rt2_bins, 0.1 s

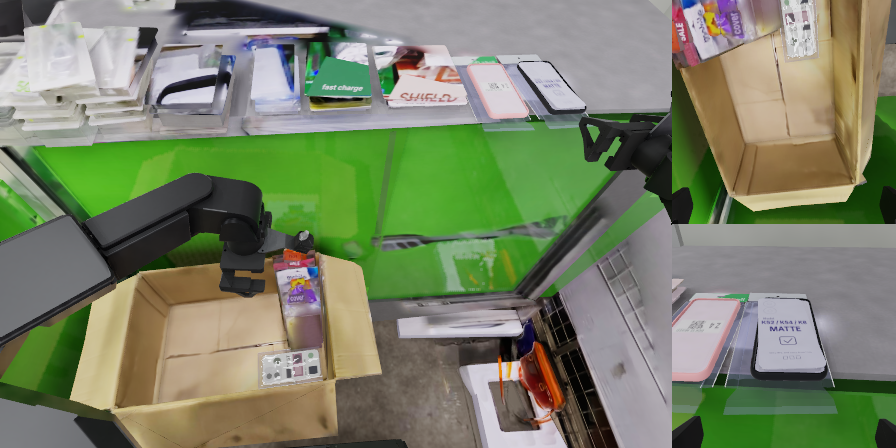R 548 -450 741, 97 5 -22, 5 -100 0, 90. L 406 163 550, -1 6 -100, -100 5 1, 99. Camera 92 50 1140, 56 -6 -83, -6 -100 3

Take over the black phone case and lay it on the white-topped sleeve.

0 125 128 129 128 128 128 22 128 128 128 128 128 128 1
